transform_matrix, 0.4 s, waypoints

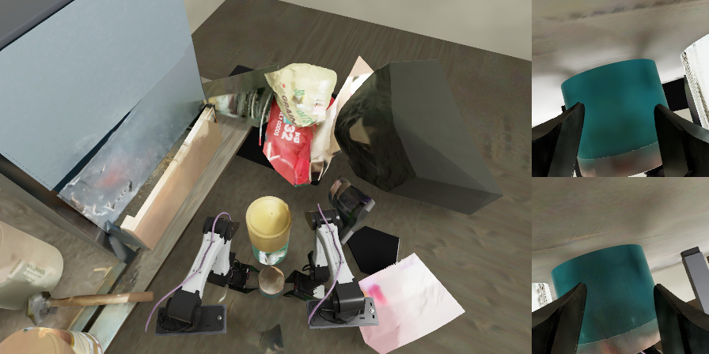R 140 -92 45, -16 56 -81, -94 18 30, 59. L 183 44 46, 9 -59 -80, 93 -23 27, 62. Camera -100 -9 1383, 52 -1 -86, -4 -100 -2
right matrix: -0.313 -0.937 -0.158 0.140 -0.808 0.175 0.563 -0.092 -0.500 0.304 -0.811 0.045; gripper: 0.059
left matrix: 0.346 0.934 0.089 0.183 0.772 -0.230 -0.592 0.044 -0.532 0.274 -0.801 0.046; gripper: 0.062

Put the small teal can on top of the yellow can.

right matrix: -0.277 -0.953 -0.126 0.158 -0.759 0.136 0.637 -0.076 -0.590 0.272 -0.760 0.064; gripper: 0.058
left matrix: 0.378 0.922 0.080 0.191 0.701 -0.229 -0.675 0.027 -0.604 0.312 -0.733 0.070; gripper: 0.061
